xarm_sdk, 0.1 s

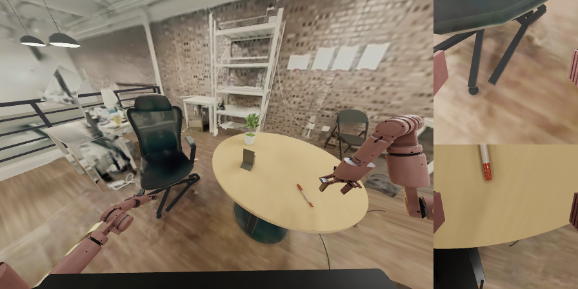R 413 -529 138, 10 -2 -100, -16 -99 0, 81. L 589 444 -106, 76 1 -65, 0 -100 -2, 81. Base. Camera 54 1 611, 86 -1 -52, -1 -100 0
right.set_servo_cartesian([412.6, -529.2, 138.1, 179.8, -5.6, -9.1])
right.set_gripper_position(849)
left.set_servo_cartesian([588.7, 443.7, -106.5, -178.4, -49.5, -1.4])
left.set_gripper_position(845)
base.move(0.0, 0.0, 0.0)

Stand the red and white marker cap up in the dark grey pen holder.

right.set_servo_cartesian([412.6, -529.3, 138.1, 179.7, -5.6, -9.1])
left.set_servo_cartesian([588.8, 443.7, -106.4, -178.5, -49.5, -1.3])
base.move(9.4, -2.8, 0.8)
